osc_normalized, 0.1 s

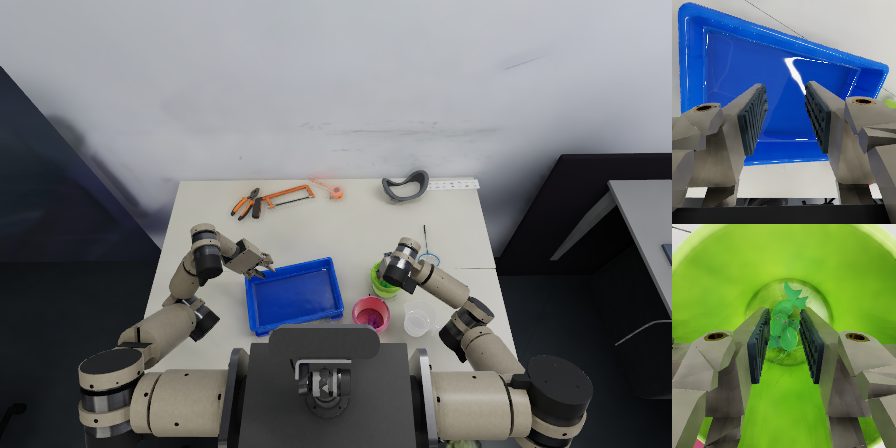R 431 -171 57, 15 9 -98, 27 -96 -4, 21. L 393 208 177, 11 -31 -95, 47 -82 32, 28. Camera -91 -26 1241, 52 2 -85, 1 -100 -2

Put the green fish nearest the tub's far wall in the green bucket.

[-0.006, -0.001, 0.049, 0.000, 0.000, 0.000, 0.45, 0.000, 0.000, 0.000, 0.000, 0.000, 0.000, 0.23]
